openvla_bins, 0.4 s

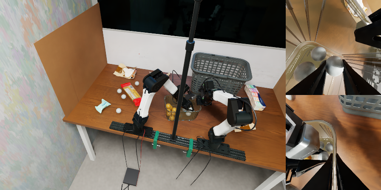R 409 58 1272, -13 27 95, 99 8 11, 7. L 359 107 1302, 68 62 39, 35 19 -92, 34. Camera 1022, 0 -74 -68

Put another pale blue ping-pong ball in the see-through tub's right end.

128 128 128 128 128 128 0 128 129 129 128 128 128 122
